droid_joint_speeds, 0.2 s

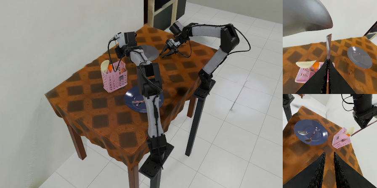R joints -8 69 54 -47 -58 -93, 275 -204 220, 38 80 -46, 85 -10 52, 23. L joints -41 117 107 -16 -17 -14, 492 -47 270, 84 -34 -42, -33 -94 10, 4. Camera -258 837 983, 40 -61 -68, -84 -55 0

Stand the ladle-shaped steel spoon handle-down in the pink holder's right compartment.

[0.00, 0.00, 0.00, 0.00, 0.00, 0.00, 0.74, 0.00, 0.19, -0.11, 0.02, 0.00, 0.01, 1.00]
